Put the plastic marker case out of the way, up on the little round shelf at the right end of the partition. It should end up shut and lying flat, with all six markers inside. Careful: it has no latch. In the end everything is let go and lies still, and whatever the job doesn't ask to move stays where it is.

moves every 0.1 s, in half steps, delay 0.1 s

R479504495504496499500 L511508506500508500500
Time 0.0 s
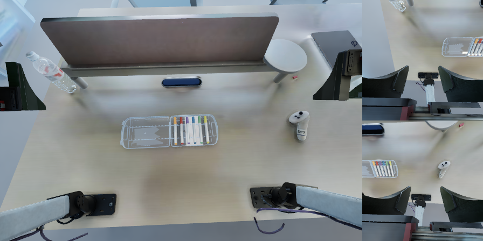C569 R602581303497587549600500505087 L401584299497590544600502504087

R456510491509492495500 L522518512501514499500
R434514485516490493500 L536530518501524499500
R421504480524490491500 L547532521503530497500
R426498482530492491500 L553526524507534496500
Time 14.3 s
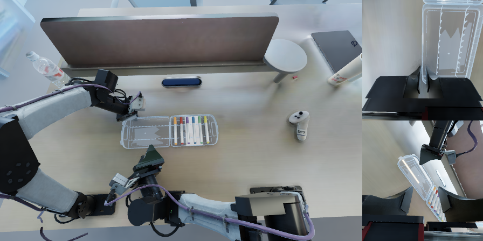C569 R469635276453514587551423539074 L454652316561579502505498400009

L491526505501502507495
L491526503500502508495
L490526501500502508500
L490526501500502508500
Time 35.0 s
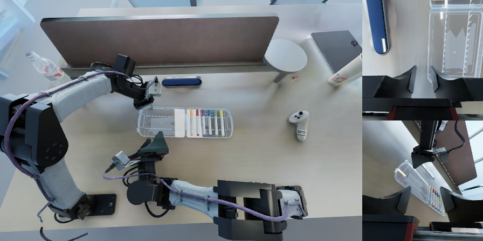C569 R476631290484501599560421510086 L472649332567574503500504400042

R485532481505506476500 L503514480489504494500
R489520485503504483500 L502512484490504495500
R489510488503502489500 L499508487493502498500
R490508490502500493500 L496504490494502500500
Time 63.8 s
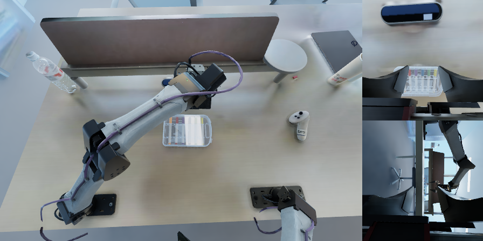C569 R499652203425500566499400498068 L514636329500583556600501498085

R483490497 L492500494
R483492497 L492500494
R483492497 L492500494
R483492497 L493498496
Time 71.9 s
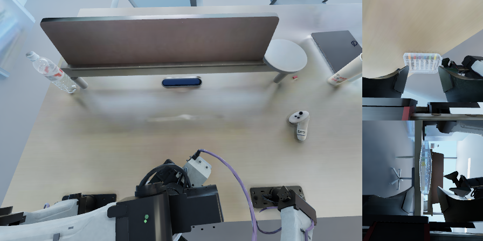C569 R497651203425500566498400498068 L497620241515597517577499436085

L490504495497500506500
L490504498
L492504497
L492504497
L492504497
L492504497
L492504497
L492504497
L492504497
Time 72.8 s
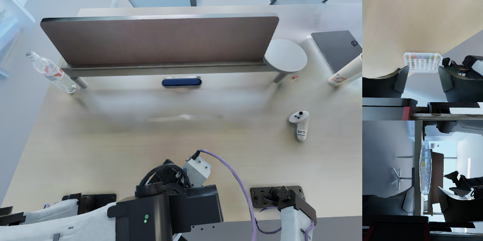C569 R497651203425500566498400498068 L496620241514598517577500436085

L494504497
L496504498
L497504500
hold
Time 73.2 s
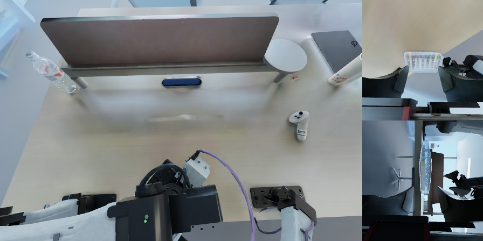C569 R497651203425500566498400498068 L496620241513598516576500436085

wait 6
R491500508500500500494 L483500514501498501500
R481500518500502500494 L467498529503496500500
R477500522500502500489 L446490545506496497500
R474500522499502501493 L437476553507496490500
R475500515 L439466557510498488500
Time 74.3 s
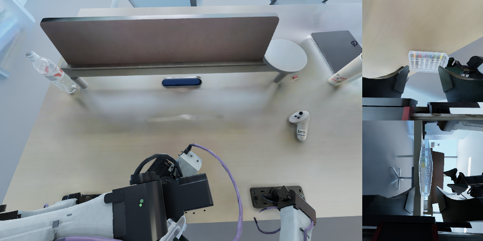C569 R495651205426500567498400498061 L491622244509598516578503437085

R481500504499498501473 L442464558512498486500
R486500497500498500473 L442468558512498489500
R489500494500498500484 L437470556513498491500
R490500493 L455476542512502492500
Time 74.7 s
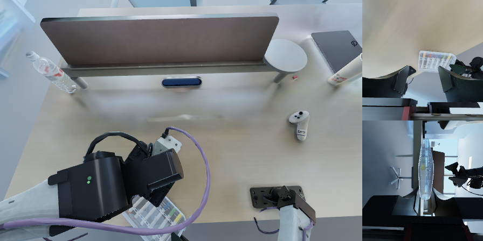C569 R494651208426500568498400498030 L478617255513597520581501442085

R490500493500498500470 L452472539512502492500
R490500493500498500470 L448468541512500492500
R490500493500498500475 L435464547512498492500
R490500493500498500475 L449468534510500493500
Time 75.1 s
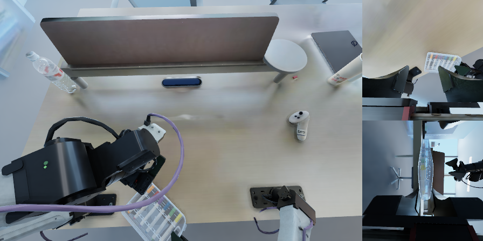C569 R493651208426500567498400498025 L471614261515596524582501443085

R490500493500498500475 L450464528510502493500
R490500493 L448462527509502495500
R490500493 L438452533512498492500
R490500493 L454454527512500492500
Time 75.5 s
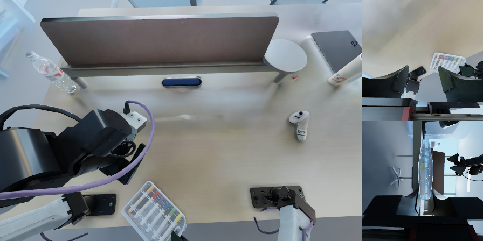C569 R493651208426500567499400498025 L460609268516594529585501447085

R493500496 L460442521513502491500
R496502498 L461430523515502489500
L452420525517498486500
L463430519516500488500
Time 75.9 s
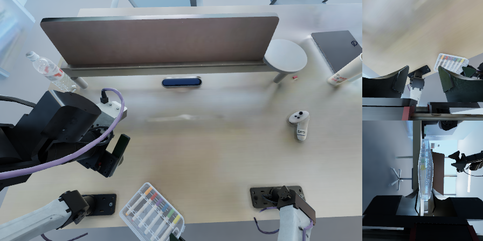C569 R492650207425500566499400498025 L451602273516593533587502451085

R500482503 L481452506512504489500
R501460504 L500472500507508493500
R504432507 L507482502506506495500
R507406513 L507480504507504493500
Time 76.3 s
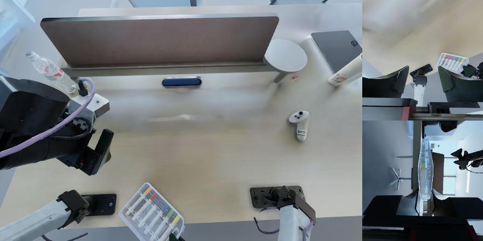C569 R492649207425500566498400497025 L446597273518592534587501451085

R512398522 L510480507509502492500
R513410529500504500490 L510480507509502492500
R512444524 L508480509509500492500
R515460527506502495490 L508480509509500492500
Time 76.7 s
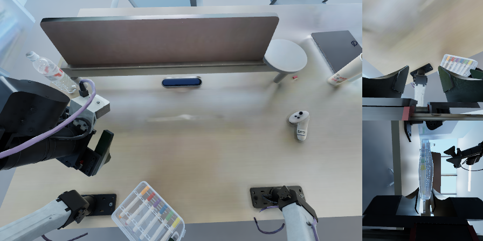C569 R492635208426499567501400500025 L446597273518592534587501450085

R519468529506502495490 L508480509509500492500
R519466532506502495490 L508480509510500493500
R515460527 L508480509510500493500
R511468520 L508480509510500493500
